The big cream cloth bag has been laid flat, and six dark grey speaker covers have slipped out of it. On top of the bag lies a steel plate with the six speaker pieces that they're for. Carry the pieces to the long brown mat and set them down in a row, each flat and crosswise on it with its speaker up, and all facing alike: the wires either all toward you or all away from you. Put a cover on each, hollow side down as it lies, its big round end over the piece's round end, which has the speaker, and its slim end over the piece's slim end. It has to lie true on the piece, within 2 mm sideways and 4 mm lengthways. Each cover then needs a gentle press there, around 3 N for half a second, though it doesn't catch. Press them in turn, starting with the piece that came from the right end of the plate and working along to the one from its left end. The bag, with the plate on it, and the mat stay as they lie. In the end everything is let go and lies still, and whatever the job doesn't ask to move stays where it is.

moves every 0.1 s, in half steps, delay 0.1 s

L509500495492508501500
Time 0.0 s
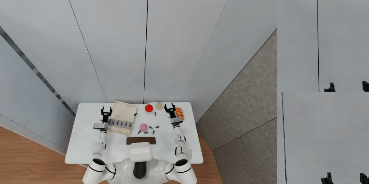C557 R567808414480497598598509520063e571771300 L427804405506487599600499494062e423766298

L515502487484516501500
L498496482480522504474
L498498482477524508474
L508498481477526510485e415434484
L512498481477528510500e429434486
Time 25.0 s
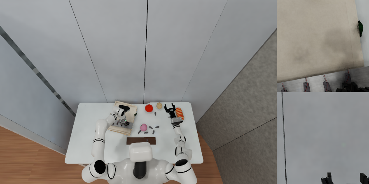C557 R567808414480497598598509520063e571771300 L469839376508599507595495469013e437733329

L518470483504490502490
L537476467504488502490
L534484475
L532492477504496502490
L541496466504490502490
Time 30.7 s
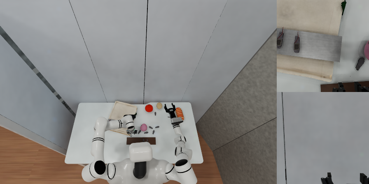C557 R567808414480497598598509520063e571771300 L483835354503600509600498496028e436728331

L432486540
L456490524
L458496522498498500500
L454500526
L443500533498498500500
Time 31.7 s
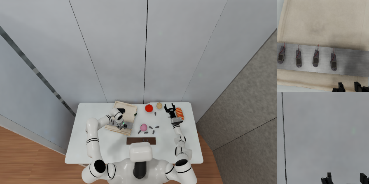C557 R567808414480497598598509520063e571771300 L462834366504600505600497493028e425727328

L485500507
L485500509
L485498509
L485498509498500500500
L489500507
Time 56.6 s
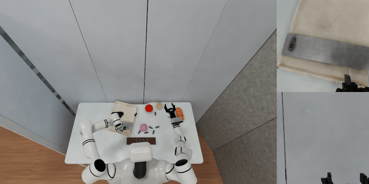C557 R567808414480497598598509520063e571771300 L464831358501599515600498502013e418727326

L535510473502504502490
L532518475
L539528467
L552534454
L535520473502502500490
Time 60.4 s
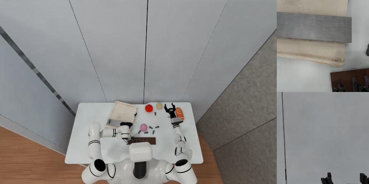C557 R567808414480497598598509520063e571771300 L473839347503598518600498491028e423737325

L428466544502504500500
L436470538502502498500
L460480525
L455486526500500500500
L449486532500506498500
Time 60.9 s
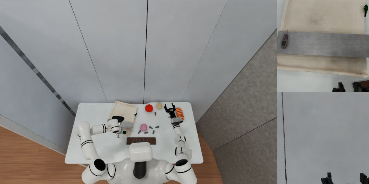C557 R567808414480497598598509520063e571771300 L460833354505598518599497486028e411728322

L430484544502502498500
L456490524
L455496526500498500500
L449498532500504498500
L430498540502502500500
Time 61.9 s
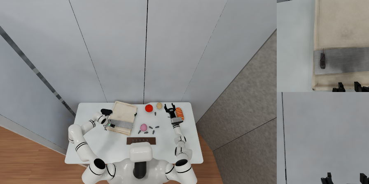C557 R567808414480497598598509520063e571771300 L434832370508598518597497478028e402725316

L483504511
L485504507
L485506509500502498500
L481506510
L485506507500502500500
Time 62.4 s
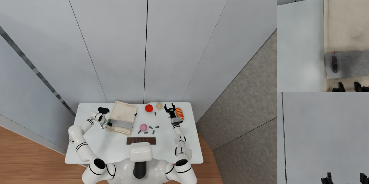C557 R567808414480497598598509520063e571771300 L429834373509598518597495476028e402727316

L489504507
L491504505
L490504505
L490504505498500498500
L494502503
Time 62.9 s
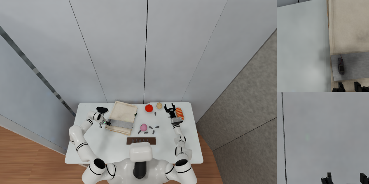C557 R567808414480497598598509520063e571771300 L425835375509598518597496475028e403729316

hold
hold
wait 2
L505504514
L508508527
L515512531
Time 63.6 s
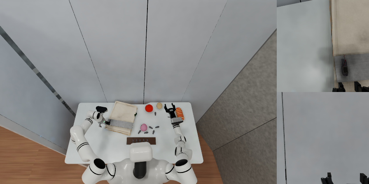C557 R567808414480497598598509520063e571771300 L425836378509598518597495476028e406731317

L516514527
L514514521
L515510517
L513508515
L509506511
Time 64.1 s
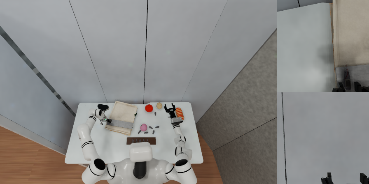C557 R567808414480497598598509520063e571771300 L427839384509598518597495475028e413735321

L508508505
L504510502
L504508502500502500493
L504506502502502500493
L504504502502500500492
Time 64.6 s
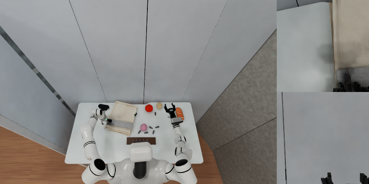C557 R567808414480497598598509520063e571771300 L428841384510598517597495475024e417736322

L498506500500500500495
L494504499500500500494
hold
L502500500500500500484
L500500500500498500486
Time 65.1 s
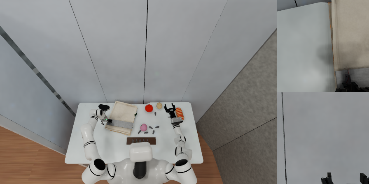C557 R567808414480497598598509520063e571771300 L428842384510598518597495474013e417737322

L500500500500498500488
L500500500500500500488
L498500500500500502488
hold
hold
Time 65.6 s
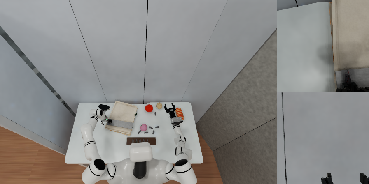C557 R567808414480497598598509520063e571771300 L428842384509598518597495475013e416737322

hold
hold
L500486500500498500490
L500472500502496500490
L514466483502492502490
L527466466502490502490
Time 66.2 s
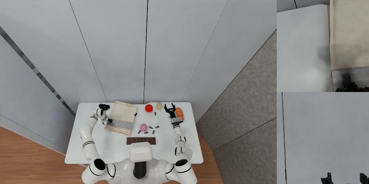C557 R567808414480497598598509520063e571771300 L430838383509598518597495478013e414734321

L524474474
L520480474504496502490
L536482461504492502490
L548480456502496502490
L524484478
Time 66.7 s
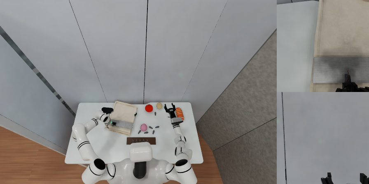C557 R567808414480497598598509520063e571771300 L441833372507598520599496486013e407726319

L530490477504498502490
L540496461504492502490
L556496455502496500490
L532496475
L535506471502500502490
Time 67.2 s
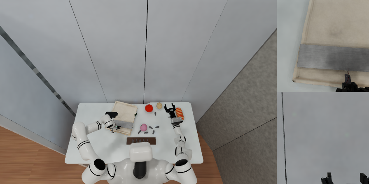C557 R567808414480497598598509520063e571771300 L450831363505598522599497490013e408725321

L544512460502494502490
L561516449500496500490
L539510471
L537516471500500500490
L543524464502496502490
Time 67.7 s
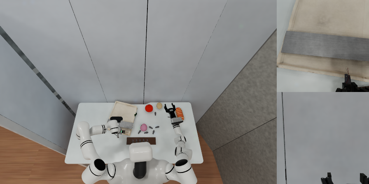C557 R567808414480497598598509520063e571771300 L459834355502597523600499497013e413729323

L557530449500498500490
L541520468
L537524469500500500490
L537530467502496502490
L546532460
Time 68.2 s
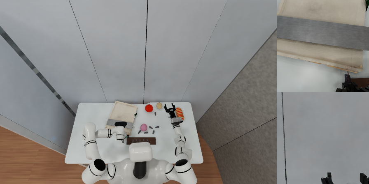C557 R567808414480497598598509520063e571771300 L469841345500597524600500500013e420738323

L539524469500498500490
L526526480
L517526487500498500490e512538483
L511524491e506538480
L507522487500496500490
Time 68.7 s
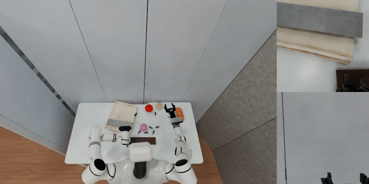C557 R567808414480497598598509520063e571771300 L475847341499597524600500502013e427746321

L507518491
L507516493
L507514495500498500490
L507512495
L505510494e499518486
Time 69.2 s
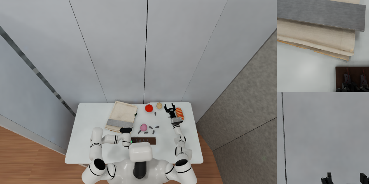C557 R567808414480497598598509520063e571771300 L476851340498597525600501504013e428750319

L502510496e495518486
L500508496
hold
hold
hold
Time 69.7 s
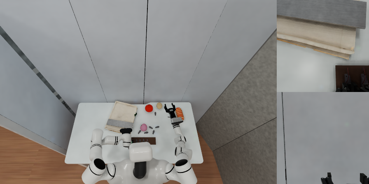C557 R567808414480497598598509520063e572772298 L476852340498597525600501504013e428752318

R495500493492492497500 L502500498500498498514
R489500487486484495500 L502500498500498498510
R492502475483480490470 L500496498498500500507
R490506473477474488470 L500492498
R494500475477472484481 L500478500
R496500476480474482500 L498468504
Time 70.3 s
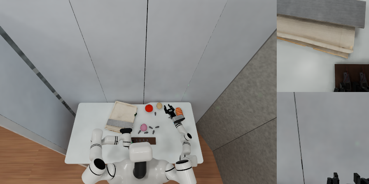C557 R561808409460515590591511539034e581773289 L477850339499597524600500504022e427750318

R498498478482474480500 L475458510498500500507
R496496480483474482500 L454452518494500499507
R499494488489484487500 L456466520
R493494489491486489500 L452474520498500502500
R489498487489484489500 L444470517
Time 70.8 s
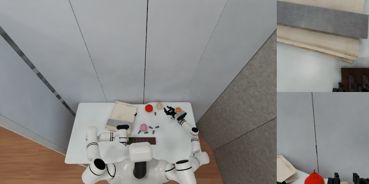C557 R559809404447533578584508554033e595764290 L470841341500598520600499502028e419743320

R491496487489482487500 L427468526496498502500
R495494493495488491500 L452480516
R493496491493488489500 L452478516498498500500
R487502485487484487500 L446472515496502500500
R487496485489482485500 L428468524496498502500
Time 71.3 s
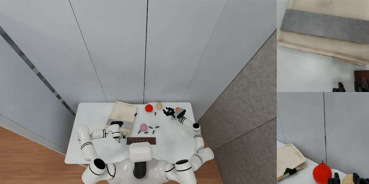C557 R556809401441545567577507563033e600757294 L456834345500599517600500500028e409734318

R493496493495490491500 L452480516
R493498491493490489500 L450480516498496502500
R487504483489486487500 L444472515496500500500
R485498485489482485500 L430466524496498502500
R491498489493490489500 L453478514
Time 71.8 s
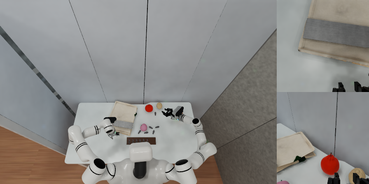C557 R553810397439557555570506572033e603750299 L443828349500599513600500500028e401726315

R491500487491490485500 L454478516498498500500
R484508476484484478500 L446474515496502500500
R485498487489486483500 L448478515
R483498486490486481500 L480490504
R480512472484486474500 L496498500
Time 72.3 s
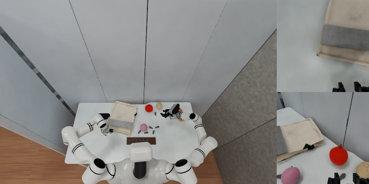C557 R551812392444571541564506577033e602741306 L434823352500599511600500500028e397720312

R473510469483484470500
R473510469483486468500
R473512469483490466500
R471516469483492466500
R471518469483494468500
